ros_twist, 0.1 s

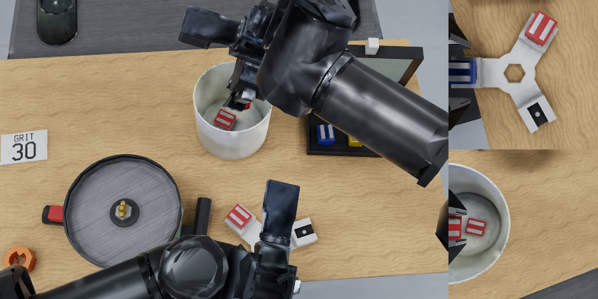R 537 -61 133, 9 30 -95, 96 -27 0, 28. L 249 -84 56, 16 -5 -99, -27 -96 1, 57. Camera 121 -14 895, 39 -3 -92, -7 -100 0

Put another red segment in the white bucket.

right_twist: {linear: {x: -0.013, y: 0.016, z: -0.068}, angular: {x: 0.00, y: 0.05, z: -0.01}}
right_gripper: {position: 0.000}
left_twist: {linear: {x: 0.006, y: 0.002, z: -0.014}, angular: {x: 0.00, y: 0.00, z: 0.00}}
left_gripper: {position: 0.058}
